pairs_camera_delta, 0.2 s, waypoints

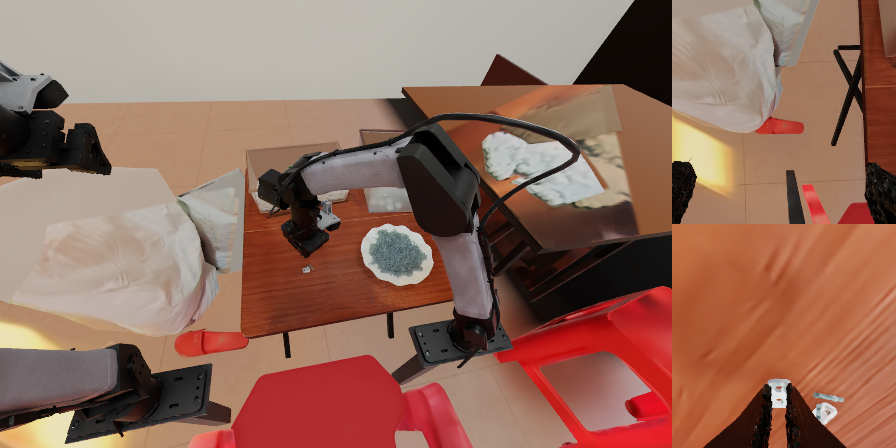R -77 74 655, -6 65 75, 73 54 -41, 10. L -402 -84 385, -12 24 96, 99 -8 15, 94. Camera 577, 7 -64 -77

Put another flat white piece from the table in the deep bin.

R: position x=+4 y=-39 z=-46 rotation rx=+0.6 ry=-0.7 rz=+0.0 grip=-4 | L: position x=+0 y=+0 z=+0
